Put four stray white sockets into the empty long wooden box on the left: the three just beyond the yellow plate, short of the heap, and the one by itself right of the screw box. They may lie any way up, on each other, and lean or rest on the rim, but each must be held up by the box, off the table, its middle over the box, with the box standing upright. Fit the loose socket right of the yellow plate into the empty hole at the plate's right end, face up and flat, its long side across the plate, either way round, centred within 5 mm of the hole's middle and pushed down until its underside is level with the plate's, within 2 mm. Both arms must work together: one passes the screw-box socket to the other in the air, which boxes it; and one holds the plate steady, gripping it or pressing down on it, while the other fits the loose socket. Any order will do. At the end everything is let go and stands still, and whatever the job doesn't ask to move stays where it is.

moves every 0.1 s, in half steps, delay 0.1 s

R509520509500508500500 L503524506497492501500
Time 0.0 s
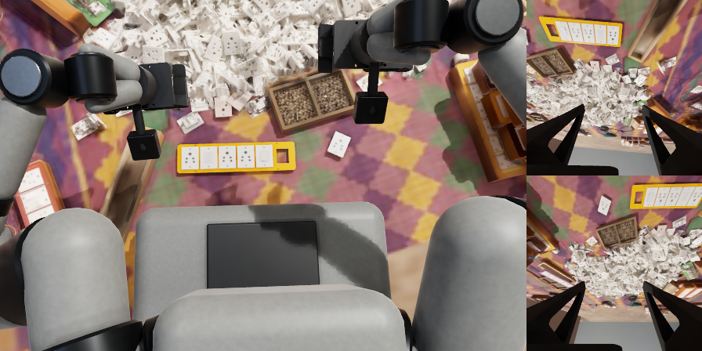C577 R543650336499595532400500497089e609611265 L460667325502596529401505490089e413631242

R517538518500516500500 L514544512496486498500
R536574533499534502491e499516490 L519582519492474498486e527532505
R542594543499542502491e495522493 L523604524492466498487e534538509
R549610547499546502487 L528620529490462497482
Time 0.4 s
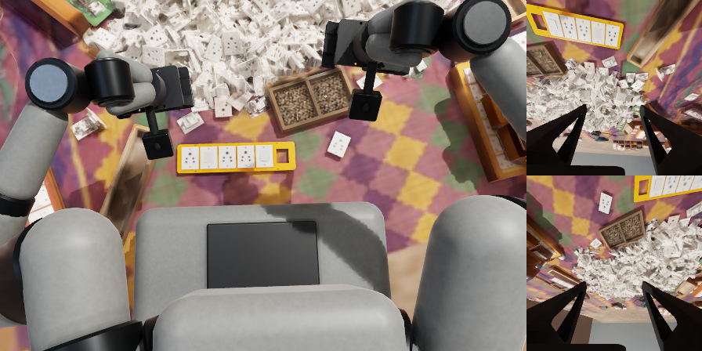C577 R548660341505595531401501513083e608614264 L461679327496597526402502478079e417636243

R553614549499550502492 L531620535491460495490
R542618548498548504488 L536622531492462493485e567552523
R542618548498548504492e460556510 L538618530492464493492e564540525
R541614550500548504488e454550518 L528598524496474495492
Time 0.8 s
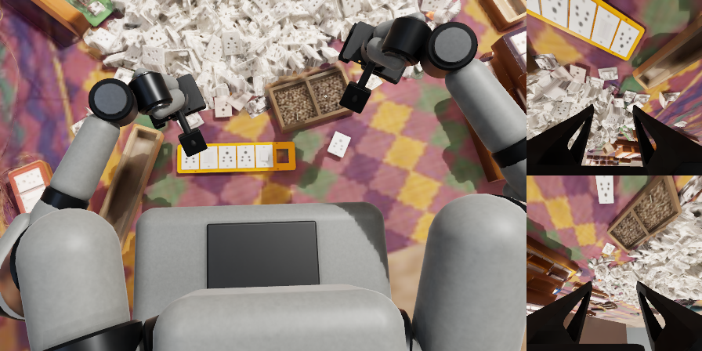C577 R561683350516595526412502547066e602625264 L464706331489598516412498453058e428646246

R544610553501548503492 L523576529500482496500
R539606553503546504489 L519550519503492495500
R535602553503544504494 L519542510
R525586543503532504494 L514518508
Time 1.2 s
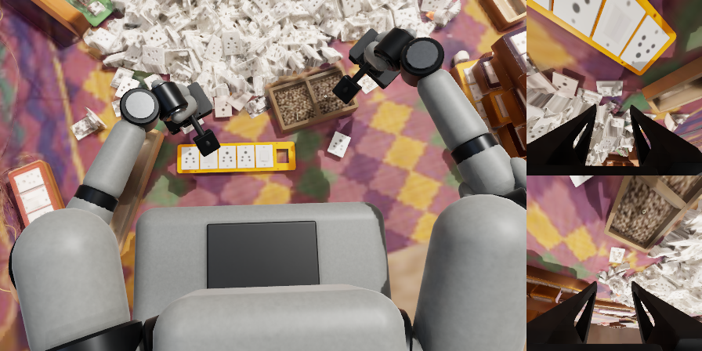C577 R571707358524596517432503574051e592635268 L465721334487598513417497444052e435650249

R513572534504518502500 L515504506
R502544530505506503500 L516494509
R500530521 L516494509
R499510515 L516494509
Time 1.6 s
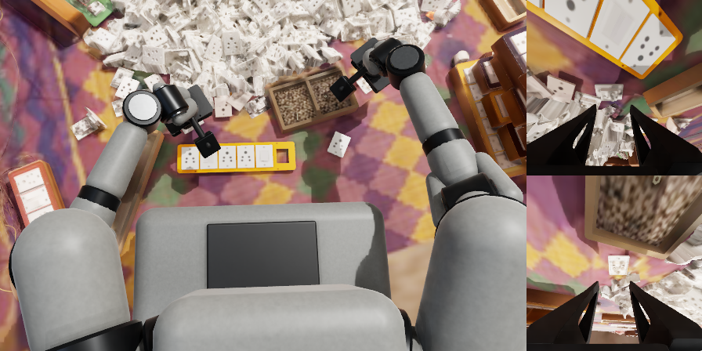C577 R574722362525596514443503582047e582639273 L465723334488598513418497443052e436650249

R498498512 L511496506
R498492512 L505498503
R501492512 L504498502
R501494510
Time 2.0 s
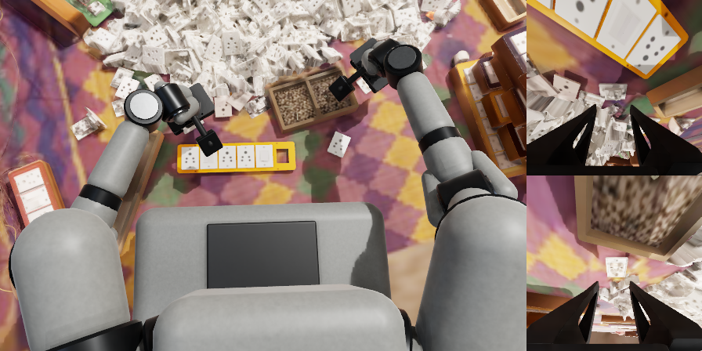C577 R574724363524596514443502582047e580639275 L466723335489598514418499443052e437650249

R501494510
R501494507
R500496504
hold
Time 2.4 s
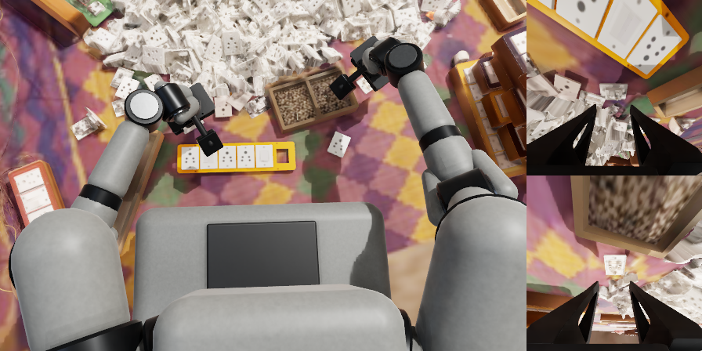C577 R574723364524596515442501582047e580638275 L466723335489598514418499443052e437650250

hold
R503514504 L498516504
R505530507 L496530507497502501500
R504540505 L493540505
R500538504 L495538504
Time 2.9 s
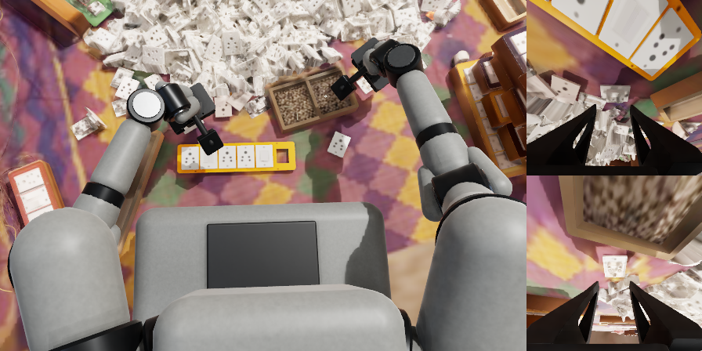C577 R576727365525596516442501582047e577638277 L466726336489599514418499443052e438651251

R497526505 L499530502
R497518505 L498526499
R497512505500500500490 L498516499500502500490
R496508503500500500490 L499510497500502500490
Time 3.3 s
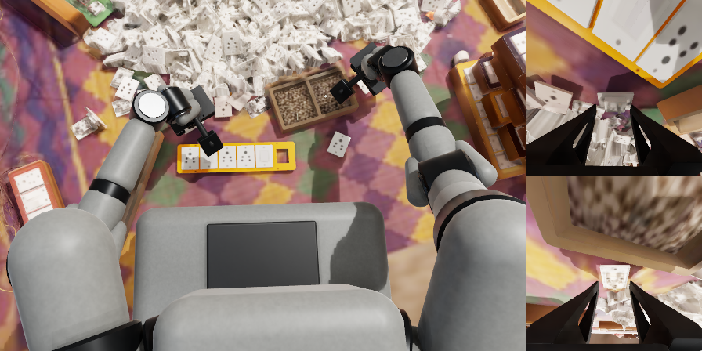C577 R577733365525596516442502582042e572636282 L465732337489598514418499443047e440651253

R495502502500500500460 L499506497499502502460
R497500501500500500465 L498506495499502502460
R503500499500500500476 L497506494499502502470
R503500499500500500476 L497506494497500501470
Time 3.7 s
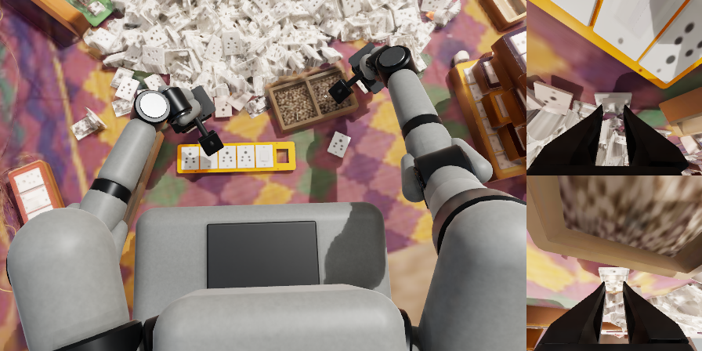C577 R576733366525596516442501582025e571636282 L466732338490598514418500443031e440651253

R503500499500500500476 L496504495499500502470
L496504495
L496502495
L496500498
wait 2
R496478498 L488490489
R494456494 L477482479
R491428488500498500490 L477456479
R493414480500498500490 L476436485
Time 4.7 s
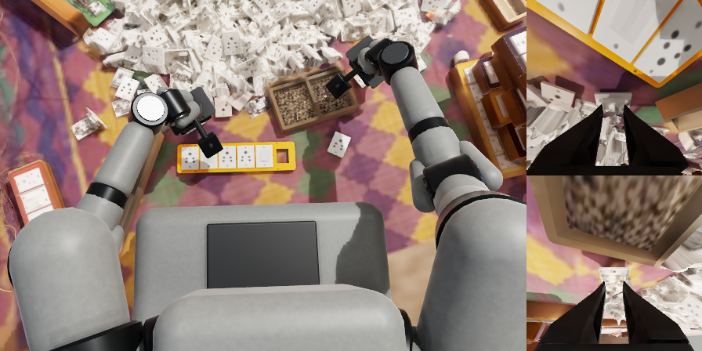C577 R572725367522596518441498581025e576637278 L465729335490598515417500444031e438651251

R465428468504486509490 L475430484500486500490
R441446461508476518490 L460438478500472500490
R412470448512464529490 L435468460497450501490
R392480444514456537490 L428492440496436500490
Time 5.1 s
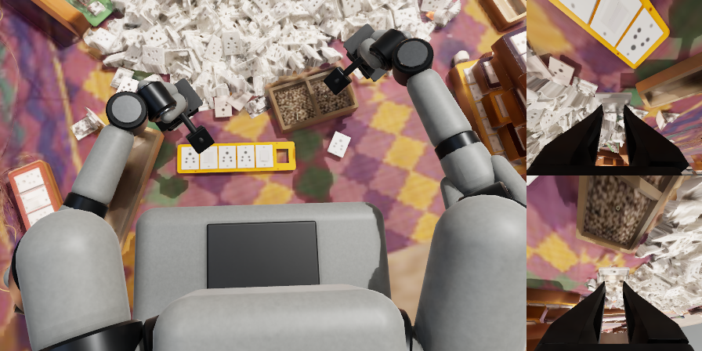C577 R563709364510596526433487573025e588637269 L459716333488598515425501433031e433650243

R381480442517452541490 L429508439496432498490
R380476444517452541490 L436516442496436498490e498508440
R380474444517454541490 L451532455496450498490e498502462
R377472445518454542490 L462538466498464499490
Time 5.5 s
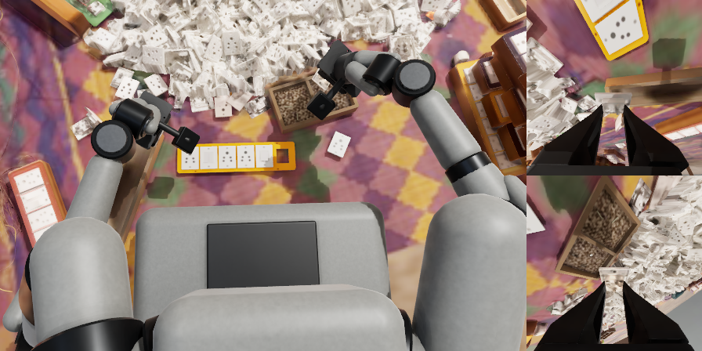C577 R536703353468587536421454540025e593638261 L444718322483598506464500407031e433653231

R381472447518454539490 L477546483500480500490
R385474452517456536490 L488554493500492500490
R406476463515464531490 L499544502
R423482470511472526490 L505536503
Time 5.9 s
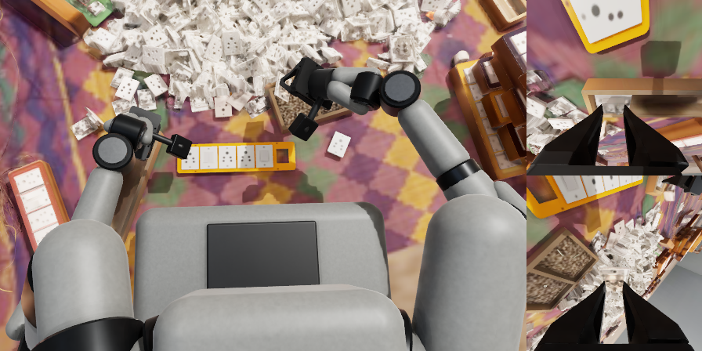C577 R517697344439573533427433512025e592640260 L440727318482598503472498404031e434654229

R447490480507480517490 L502516508
R453492481506484515490 L503504506
R473494492505490507490 L503498506e490494506
R490500497 L504498505e490494506
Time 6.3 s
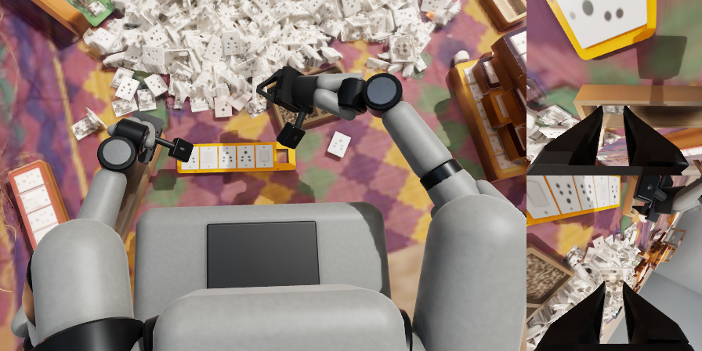C577 R506695340426562527435424499025e588643261 L441730318482598503472498404031e435654230

R500504500 L500498504
L496498503
hold
hold
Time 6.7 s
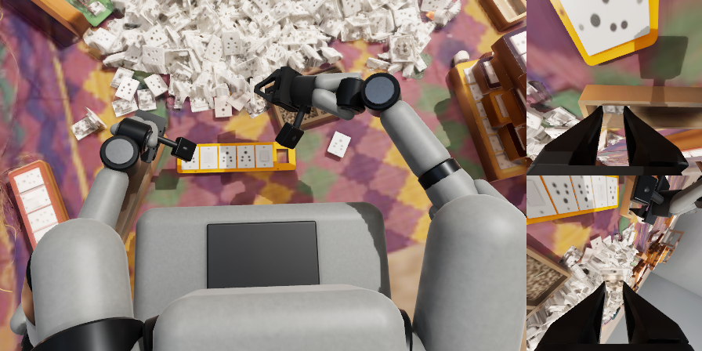C577 R506695340426562527435424498025e588643261 L442730319483598504472499404030e435654230

hold
hold
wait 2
L500500500500498500515
L500500500500498500515
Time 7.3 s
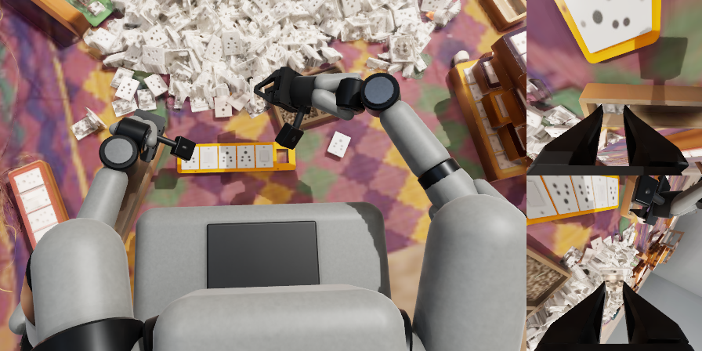C577 R506695340426562526435424498025e588643261 L441730319483598504473499404031e435654230

L500500500500500500514
hold
hold
hold
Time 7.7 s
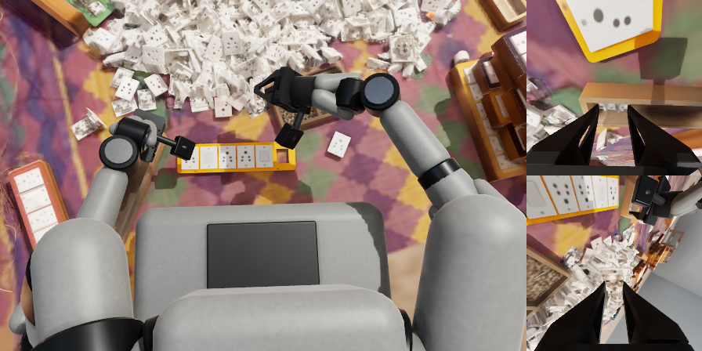C577 R506695340426562526435424498025e588643261 L441730319483598504473499404044e434654230

hold
L500478500
L500456500
L506432501498500495500
L507424504497496489500
L527430513495494468507
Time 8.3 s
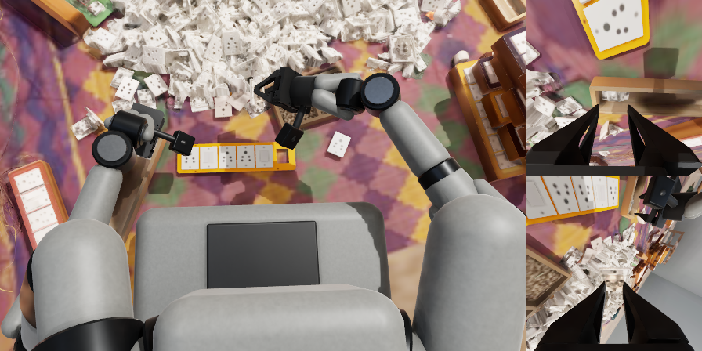C577 R506695340426562526435424498025e588643261 L443721320486599504473500404044e432653230

L547442519494492449507e473480520
L557450524493490437510e475478530
L554454531493490437507
L553462533494488435510
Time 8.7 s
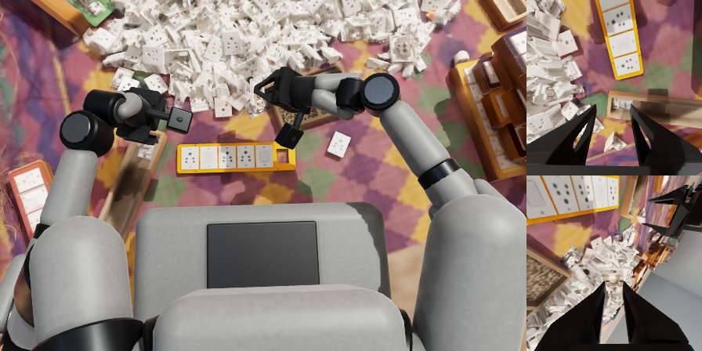C577 R506695340426562526435424498025e588643261 L454709324528596498482504402055e429650234

L565464531494490431507e502496535
L571462529493490428510e500492538
L562460533493490433507
L562462533493490433510
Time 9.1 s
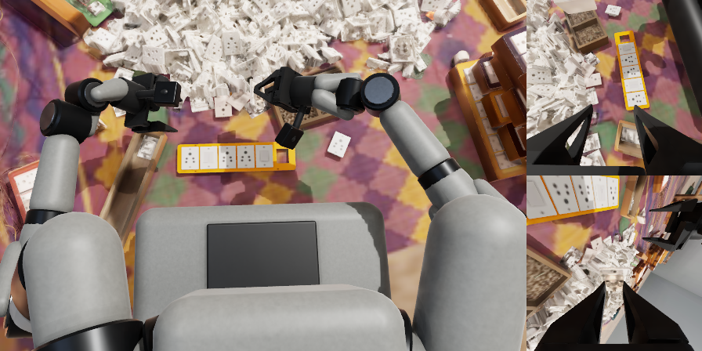C577 R506695340426562526435424498025e588643261 L465702329566575498492505400065e430650240

L572458535493490428507
L574462531494490431509e527504542
L575464529494490435506e525500543
L578476524497494455506
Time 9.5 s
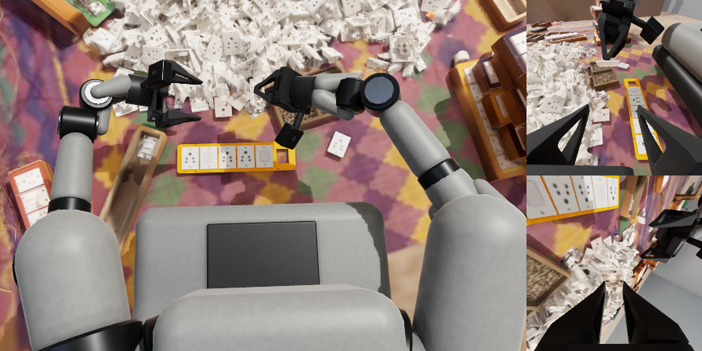C577 R506695340426562526435424498025e588643261 L481695335595530502502500400077e438652248

L575488520499496472500
L569492510503500486500
L553498506503500495500e502494513
L523502503e489490508
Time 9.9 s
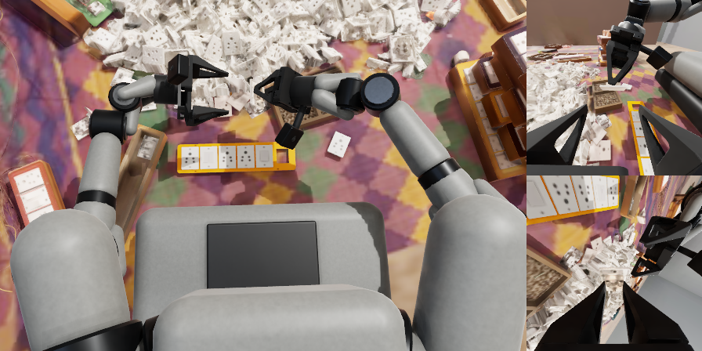C577 R506695340426562526435424498025e588643261 L493693339598517504505500400080e442653252

hold
L489500503
L495498502
L495498502
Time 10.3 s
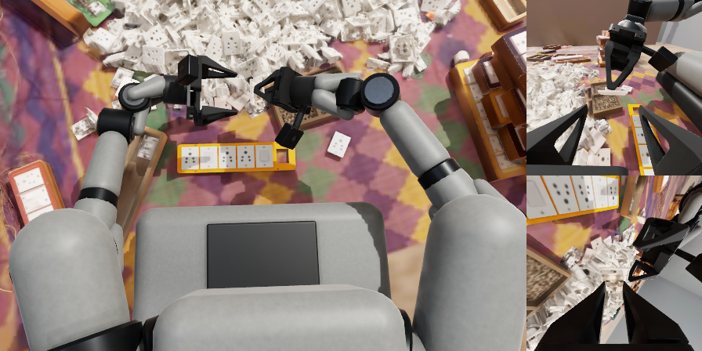C577 R506695340426562526435424498025e588643261 L495694338598518503504499400080e442652252

L496498503
hold
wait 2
L520502502
L539504503
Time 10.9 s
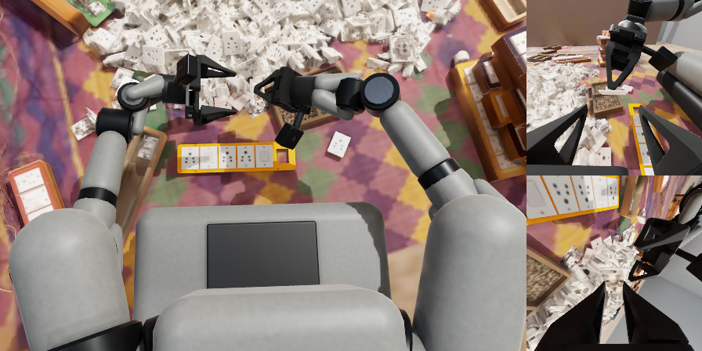C577 R506695340426562526435424498025e588643261 L494694339598518505505500400080e442652253

L554506502
L563508498
L553506499
L541508500e509498509
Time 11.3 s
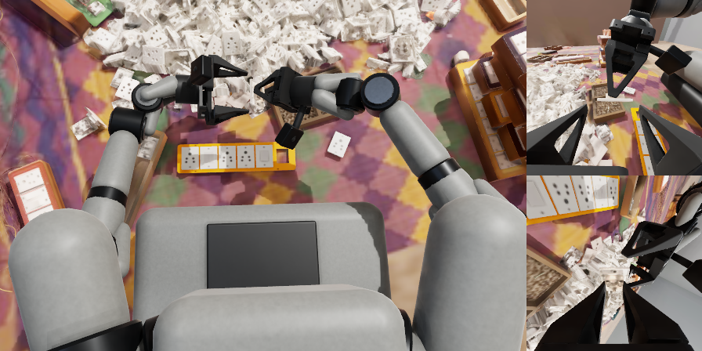C577 R506695340426562526435424498025e588643261 L501695339598518505505501400080e444653253

L526506498497502501460e502496508
L513504498497502501460
L504502497498500499460
L503502499498500499460
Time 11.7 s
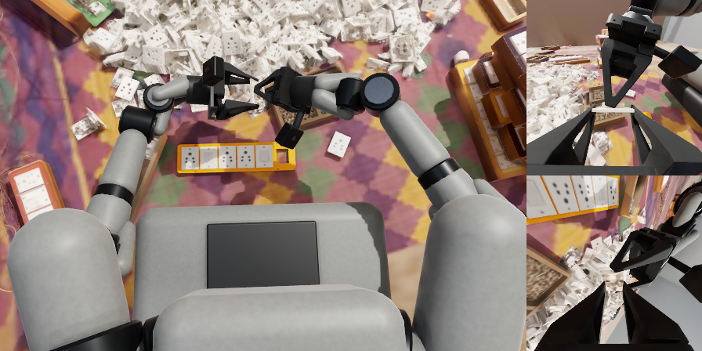C577 R506695340426562527435424498025e588643262 L506696339598518504504500400053e445653254

L503502499498500499460
L503502499500500500460
L501502498
L503502499
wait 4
R500500500500500500520
R500500500500500500520
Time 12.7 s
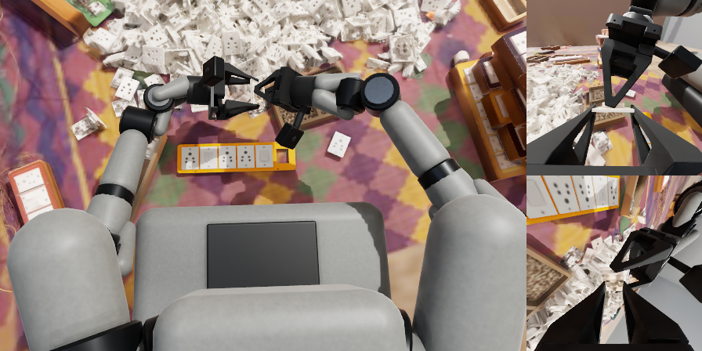C577 R506695340426562526435424498025e588643262 L506696339598518504504500400053e445653254

R500498500500500500518
hold
hold
hold
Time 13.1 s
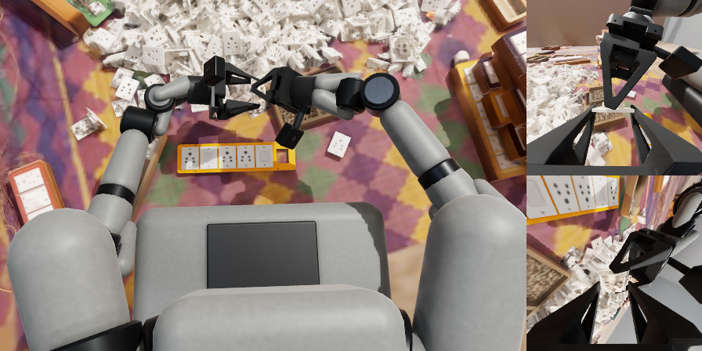C577 R506695340426562526435424498043e589642261 L506696339598518504504500400053e445653254

hold
R519486494
R536470488
R552468480494512499500 L474496497
R564482482487524495500 L452494497499500502490
R563510477475542491507 L418502479501504523490
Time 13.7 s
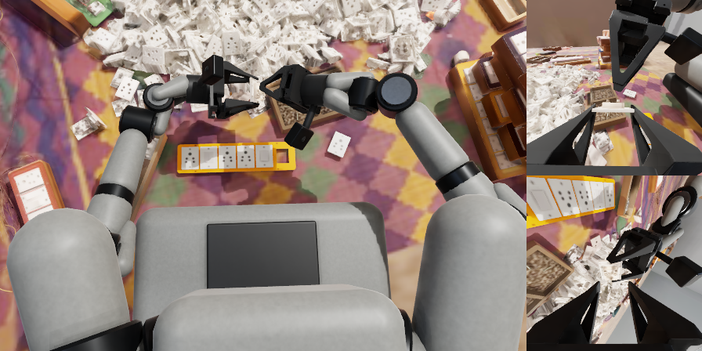C577 R513688337428563529436424505043e595639256 L503695340598517506506500400053e442652253

R560526478467554489507 L398512458503510545490
R555536473461560488509 L391528445506512565490
R557538474459564487506 L396540439507512572490
R558534477461566488508 L402540433506514574490
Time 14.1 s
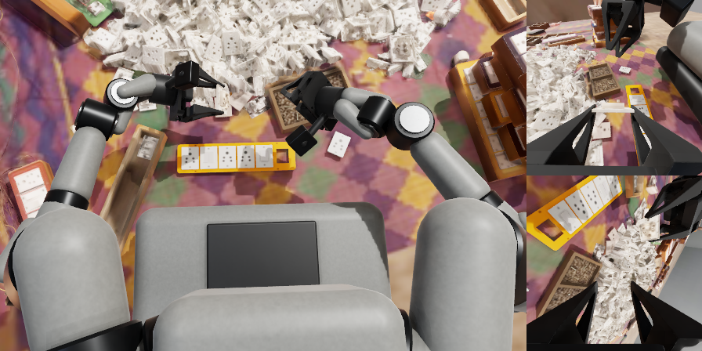C577 R524693334448577538441436549053e601638246 L483697333585553502498507400053e427644246

R555532475460564490506 L404542430505514575490
R554534472460564490508 L403542431505514575490
R554530477462566491506 L402540433506512574490
R550528479462566491508 L403538431506512574490
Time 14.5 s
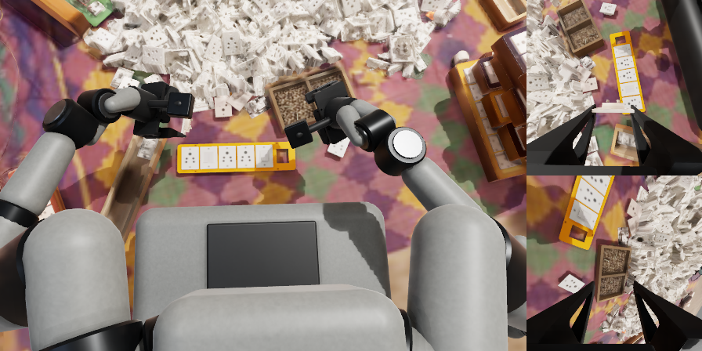C577 R535699331471589534464456582061e601640240 L466703323552585500487508401053e414633240

R547524480465564490505 L404536430504512573490
R544524478464564492508e470520522 L406540433503512570490
R547524485465564490506e474512540 L408544439504512568490
R551530494468560487507 L432554449502508551490
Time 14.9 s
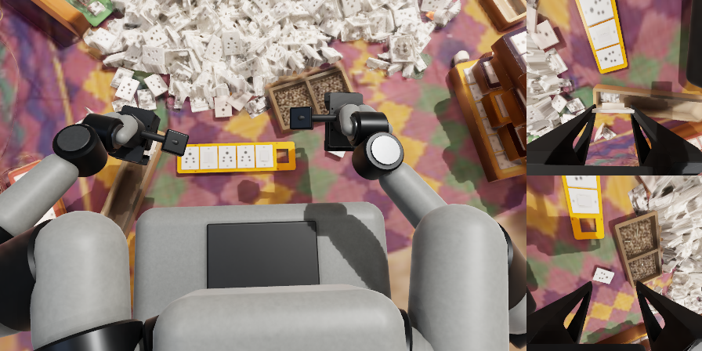C577 R547706325493599515510486599070e594646241 L444711311498600505475504403053e408624236

R542534493471554491505 L451562460500506534490
R527550492478538495500 L471560478498502517490
R520562497486526497500e479504530 L489558487497498505490
R508558498492514498500e485502519 L503546495
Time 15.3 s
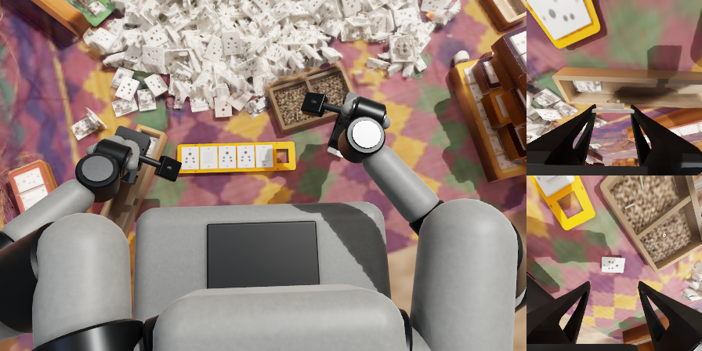C577 R554714323500600501535499594074e590648247 L436721307482598506472500404053e409626233

R504542502 L505540496
R498518508 L506524494
R496508503 L506512494
L507504495
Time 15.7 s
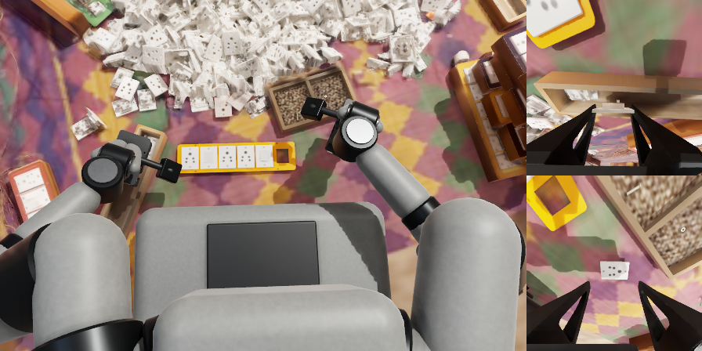C577 R554721323501600498539501592074e587649249 L435726307482598505473500404053e412631233

L507504495
L506504494
L505504496
L505504496
L504502497
hold
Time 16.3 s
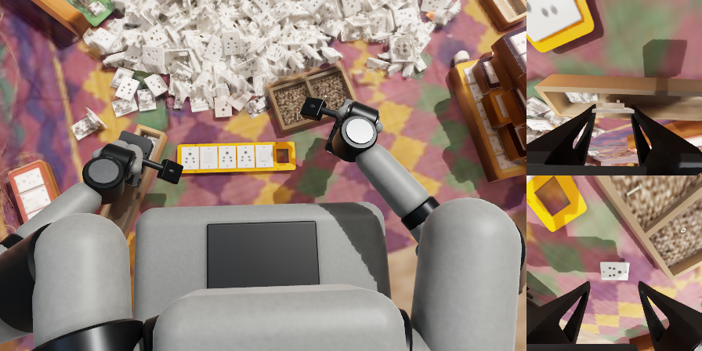C577 R554722323501600498539502592074e587649249 L436727306482598505472500404053e412631233

hold
hold
L498502499498500499515
L498502499498500499515
L500500500500500500514
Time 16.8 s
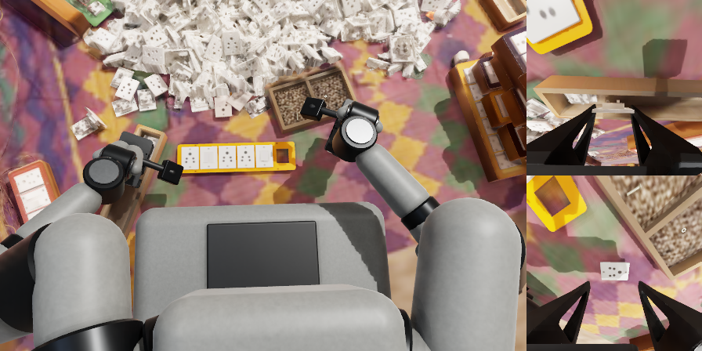C577 R554722323501600498539502592074e587649249 L436727306482598505472499404058e412631233

hold
hold
hold
hold
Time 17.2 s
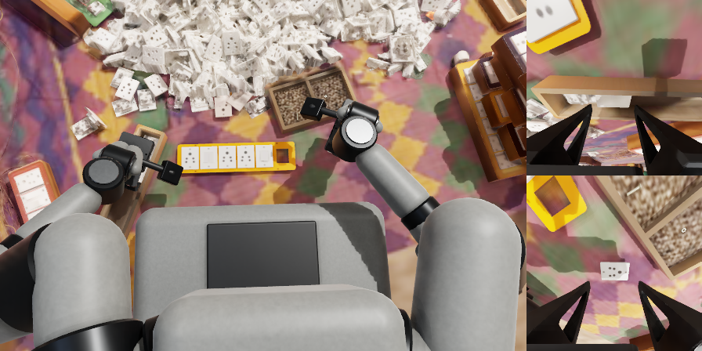C577 R554722323501600498539502592074e587649249 L436727306482598504472499404066e412630233

L500476500
L500454500
L510440507502508501500
L508442511500516504500
L541456534503538506500
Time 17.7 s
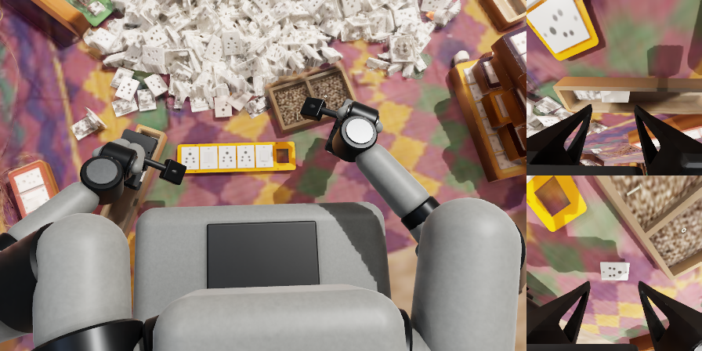C577 R554722323501600498539502592074e587649249 L439720306484599506469501405066e410627234

L567470548507556508500
L593488555507566508495
L597496560507570508495
L598500562510572507494
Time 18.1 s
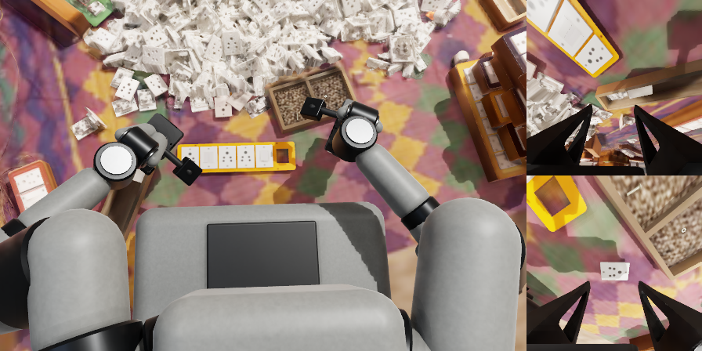C577 R554722323501600498539502592074e587649249 L453715315483597516434501425063e412629239

L600492572512572507500
L603496574511570506500
L606500573511568506500
L592510566510552503500
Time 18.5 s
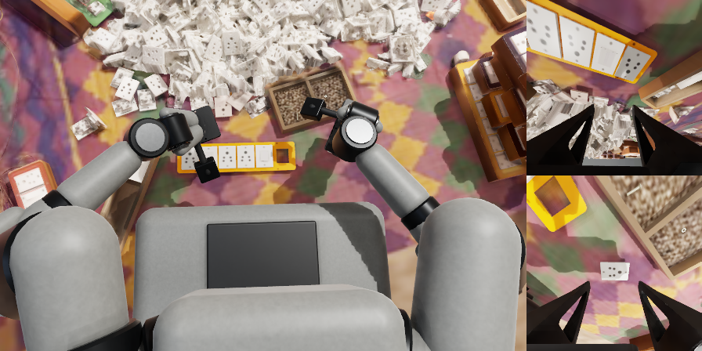C577 R554722323501600498539502592074e587649249 L474717328491595530404499472059e423636251

L580518555506536501500
L553522536502518501500
L539520524502506501500
L518512512
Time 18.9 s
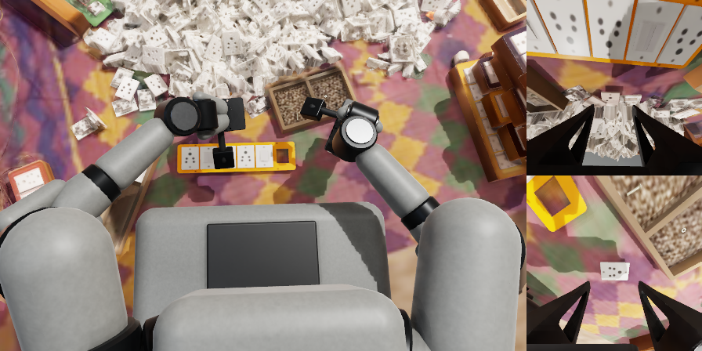C577 R554722323501600498539502592074e587649249 L486721336495594533401499487059e431640259

L507506504
hold
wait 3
L495516509500502500500
L493532517500506500500
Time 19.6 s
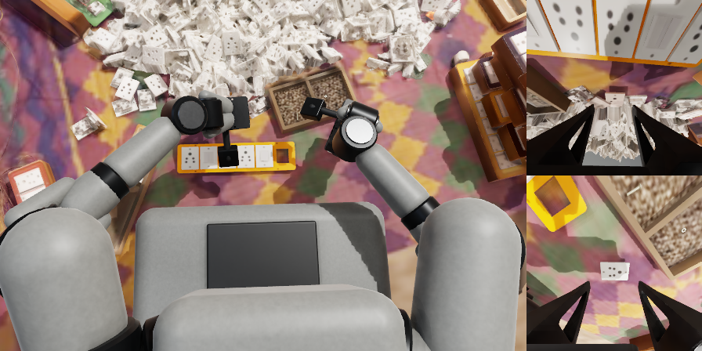C577 R554722323501600498539502592074e587649249 L486722337495594534401499487059e434641261

L491538520
L496534520
L502526517
L500520516
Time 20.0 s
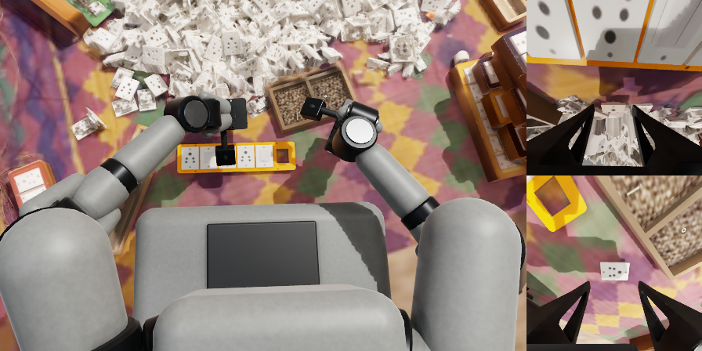C577 R554722323501600498539502592074e587649249 L485730339495594533400499490059e438642263

L500510513
L499504511
L497498510501500498460
L496498507500500500460
